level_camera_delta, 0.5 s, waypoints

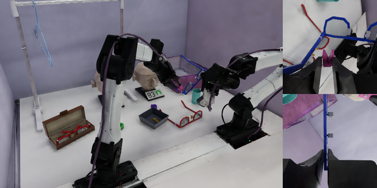R 288 401 878, -40 45 80, -85 -51 -13, 4. L 170 437 878, 67 63 40, 70 -71 -5, 19. Camera 610, 0 49 87, 100 -1 0

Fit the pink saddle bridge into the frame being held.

R500500500499500501496 L533471536506498476481
